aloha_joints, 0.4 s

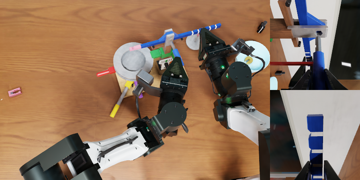R joints 10 94 34 61 -9 90, 447 -158 224, 95 30 1, 0 1 -100, 13. L joints -60 100 49 50 -48 -93, 344 -74 247, 98 -19 0, 0 1 100, 14. Camera 35 35 898, 33 1 -94, 1 -100 0
[-1.045, 1.750, 0.853, 0.875, -0.842, -1.622, 0.15, 0.169, 1.645, 0.599, 1.057, -0.164, 1.579, 0.15]

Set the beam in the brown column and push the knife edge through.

[-1.029, 1.747, 0.849, 0.880, -0.809, -1.628, 0.00, 0.169, 1.648, 0.598, 1.061, -0.164, 1.579, 0.00]
